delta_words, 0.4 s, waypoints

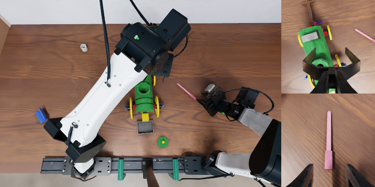R 284 736 240, -56 61 56, 71 1 70, 33. L 43 477 265, 11 92 38, 97 -2 -24, 7. Camera 794, 0 94 34, 100 0 0

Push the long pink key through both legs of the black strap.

R right 0 tipaway 0 open 1 L left 29 down 4 near 7 tipaway 5 ccw 14 tipleft 1 close 7
